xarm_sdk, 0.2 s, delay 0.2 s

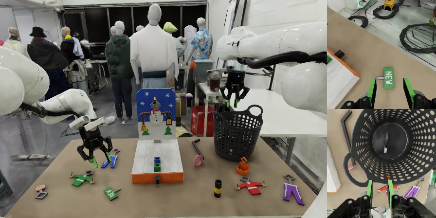R 609 -330 297, 3 4 -100, -7 -100 -4, 29. L 381 249 137, -54 -47 -70, -66 75 1, 48. Camera -309 -14 611, 94 1 -34, 1 -100 -2
right.set_servo_cartesian([609.1, -329.8, 296.6, -177.8, -1.8, -4.2])
right.set_gripper_position(301)
left.set_servo_cartesian([380.5, 249.0, 137.3, 179.4, -45.8, -138.6])
left.set_gripper_position(495)

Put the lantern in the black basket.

right.set_servo_cartesian([565.1, -246.6, 351.1, -196.1, -23.2, -9.2])
right.set_gripper_position(305)
left.set_servo_cartesian([380.4, 248.8, 137.3, 179.4, -45.8, -138.6])
left.set_gripper_position(491)
